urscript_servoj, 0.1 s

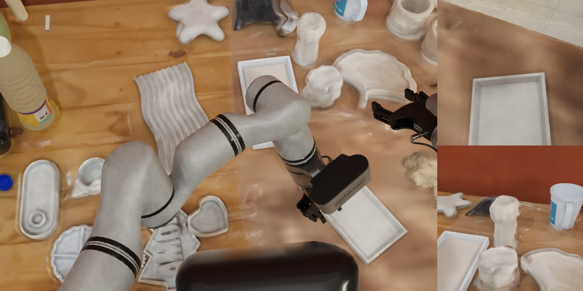R joints 3 104 -61 -115 -124 -77 159, 427 -315 122, 78 24 -57, 29 -96 -1, 63. L joints -98 -118 111 37 97 81 -86, 260 -173 48, -21 -36 -91, -49 84 -22, 29. Camera -27 60 990, 42 -5 -91, -11 -99 0
servoj([0.0443, 1.8074, -1.0603, -2.0098, -2.1629, -1.3495, 2.7838]) # right
rq_move(0) # right
servoj([-1.7045, -2.0635, 1.9437, 0.6490, 1.6922, 1.4109, -1.4923]) # left
rq_move(137) # left

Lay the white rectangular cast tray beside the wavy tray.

servoj([-1.7024, -2.0654, 1.9492, 0.6624, 1.6960, 1.4063, -1.5059]) # left
rq_move(140) # left
